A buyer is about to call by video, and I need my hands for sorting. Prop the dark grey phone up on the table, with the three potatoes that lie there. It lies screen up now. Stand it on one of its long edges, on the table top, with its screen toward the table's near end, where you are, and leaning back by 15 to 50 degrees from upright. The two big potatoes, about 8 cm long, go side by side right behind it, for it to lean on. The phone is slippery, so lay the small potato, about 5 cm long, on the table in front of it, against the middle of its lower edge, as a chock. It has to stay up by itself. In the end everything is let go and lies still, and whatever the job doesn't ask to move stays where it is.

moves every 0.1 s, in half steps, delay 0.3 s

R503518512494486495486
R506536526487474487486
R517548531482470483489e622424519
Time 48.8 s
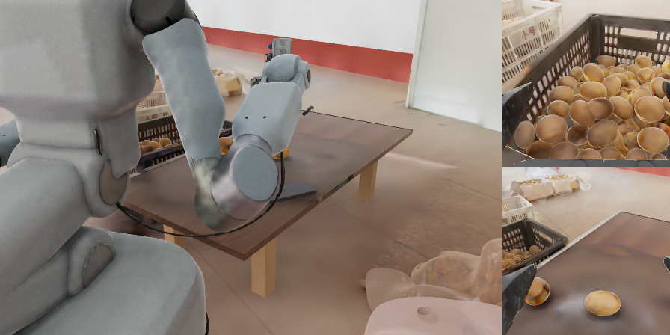C523 R520565545498527596600498502102e498575392 L390606605534529590593503464102e338598452

R515548531483470485500e623412525
R515552529481468486500
R514552527481468486500
R519548528482470483500
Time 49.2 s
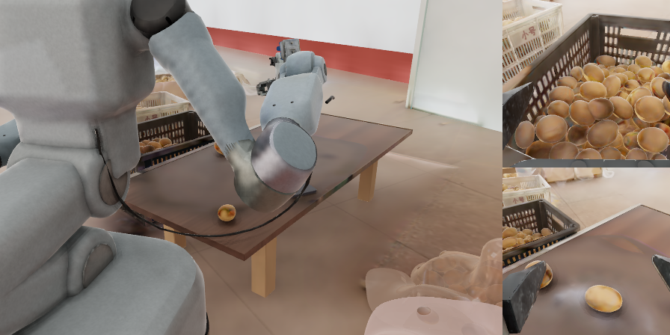C523 R521571551482537591596489524088e516564396 L390606605534529590593503464102e338598452

R519546528483470485500
R516544527483470485500e581400573
R519544528482470483500e578380584
R516548525481468484500
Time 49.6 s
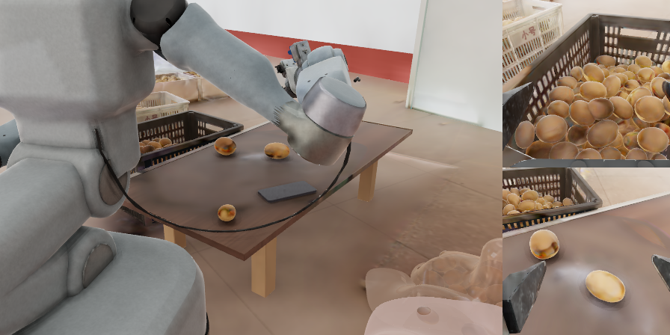C523 R522581556466550579586484548088e536546408 L390606605534529590593503464102e338598452

R518544521483470485500
R527534512487484487500
R525552506482482483500
R513554513481474486500e491430625
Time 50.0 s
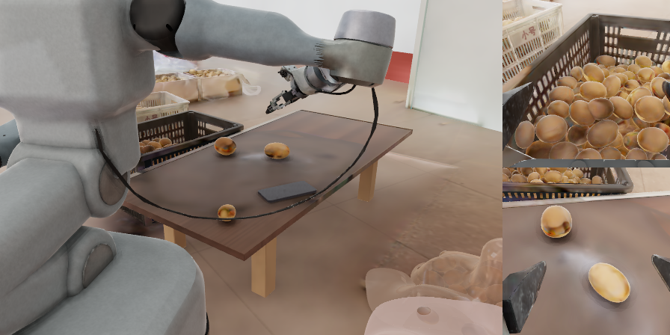C523 R522586562455559566573482566088e548523424 L390606605534529590593503464102e338598452

R514546525482468483500
R516548527482468483500
R518548526482470483500
R517544531482470483500
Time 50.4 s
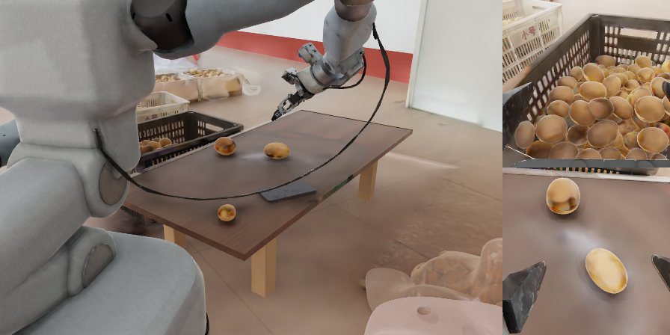C523 R525594566450572549556483581088e549494453 L390606605534529590593503464102e338598452

R519546530482470483500
R517544531484470483500
R514528521491482489500
R512524517493486493500
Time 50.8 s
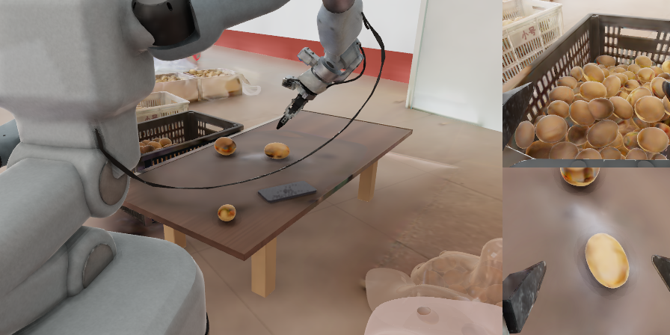C523 R527603571450582527534489594088e543492477 L390606605534529590593503464102e338598452

R511524515491484493500
R508524519491484491500
R509516515495490492500
R507514511495492494500
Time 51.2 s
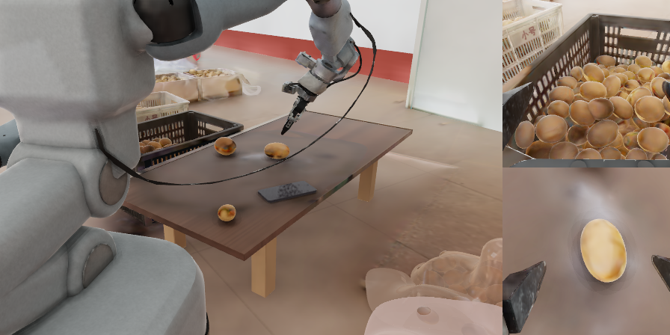C523 R529609574453587514519494598088e538496491 L390606605534529590593503464102e338598452

R505512510496490496500
R503512512496490496500
R507512511496492496500
R505508508
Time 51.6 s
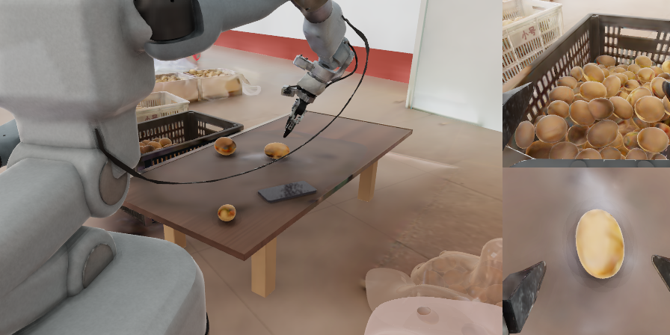C523 R530612576456589508512497599088e534500499 L390606605534529590593503464102e338598452

R503508508500496496500
R503508506498494496500
R500506504
hold
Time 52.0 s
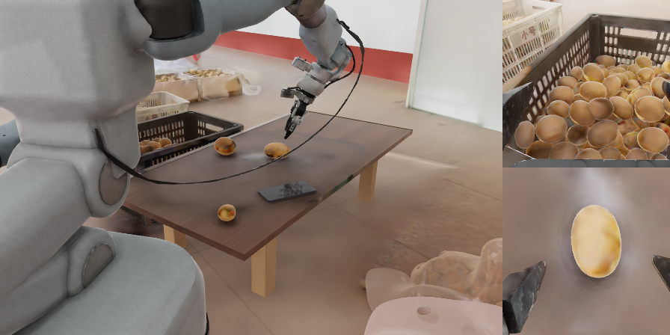C523 R531614577457590504508499600088e531503503 L390606605534529590593503464102e338598452

hold
hold
hold
hold
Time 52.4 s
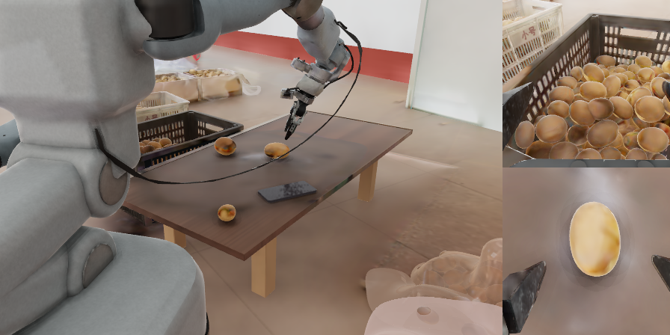C523 R531614578458591502506500600088e530505504 L390606605534529590593503464102e338598452

hold
R488520501
R478540500500498500500
R474550496
R475546494498496500500
R484534495
R488526497
R492522499500498500500
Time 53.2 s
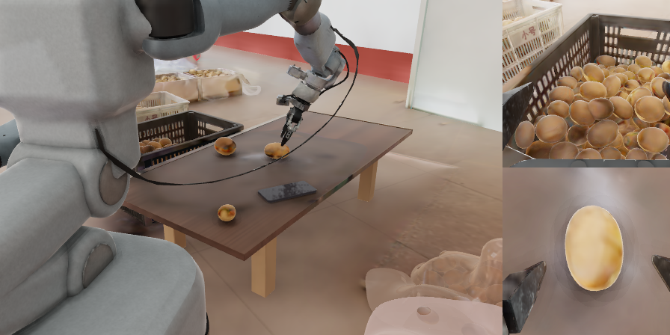C523 R526622578458591502504500600088e529507506 L390606605534529590593503464102e338598452

R490522497
R494516499e506514495
R496512500e507512493
R492512501
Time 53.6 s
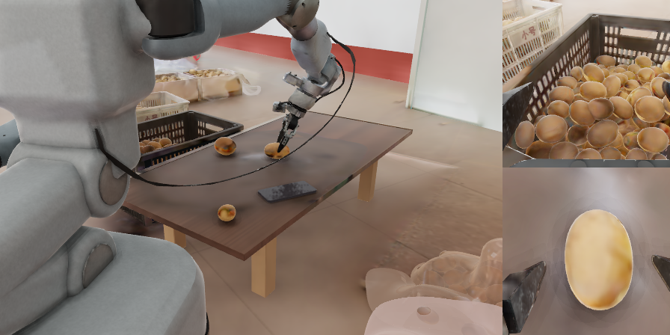C523 R524627578457591501503500600088e528510507 L390606605534529590593503464102e338598452

R496514498500500500500
R496512498
R496512500
R498506502
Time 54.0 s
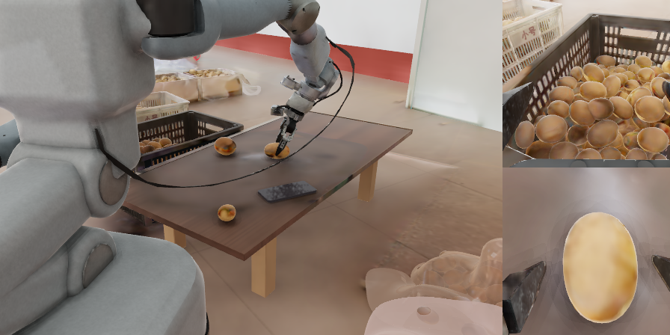C523 R523629578458591501503500600088e528512507 L390606605534529590593503464102e338598452

hold
hold
hold
hold
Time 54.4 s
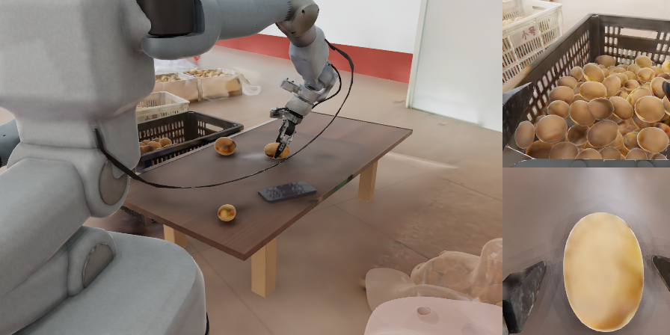C523 R522631578458591501502500600088e528513507 L390606605534529590593503464102e338598452

R500500500502498500460
R500500500500498500460
R498500498500500500460
R500500500500500500460
R500500498500500500460
